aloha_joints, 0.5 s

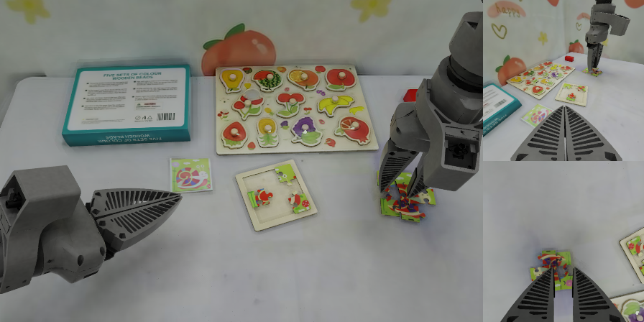R joints 19 -28 -139 -64 -1 44 46, 551 -230 39, -1 -2 -100, 26 97 -2, 34. L joints 95 34 -5 -117 -11 33 -56, 503 115 99, 47 -74 -48, -84 -54 0, 0. Camera 256 45 584, 54 -5 -84, -4 -100 3
[1.651, 0.592, -0.084, -2.038, -0.193, 0.570, -0.985, 0.00, 0.326, -0.496, -2.431, -1.115, -0.025, 0.770, 0.804, 0.28]

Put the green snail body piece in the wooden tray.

[1.651, 0.592, -0.084, -2.038, -0.193, 0.570, -0.985, 0.00, 0.326, -0.505, -2.436, -1.102, -0.111, 0.827, 0.748, 0.29]
